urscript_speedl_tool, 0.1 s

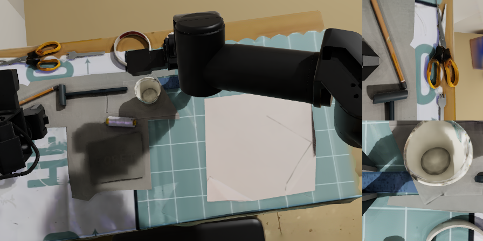R 18 891 290, -1 100 0, -11 -1 99, 30. L -328 883 210, -5 86 50, 99 0 10, 0. Camera 903, 0 98 21, 100 0 0

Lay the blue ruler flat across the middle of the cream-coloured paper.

speedl(in_tool([-0.004, 0.001, -0.004, 0.00, 0.00, 0.00]), a=5) # right
rq_move(219) # right
speedl(in_tool([0.000, 0.000, 0.000, 0.00, 0.00, 0.00]), a=5) # left
rq_move(255) # left
